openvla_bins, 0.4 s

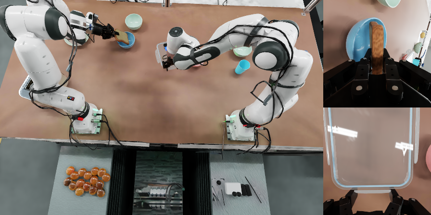R 73 -275 1154, 1 29 96, 98 -21 6, 69. L -328 -531 1196, 79 -1 62, 57 -37 -73, 20. Camera 1116, 1 -28 -96

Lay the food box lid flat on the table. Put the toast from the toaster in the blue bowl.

128 128 127 128 128 128 83 130 129 132 128 128 128 57
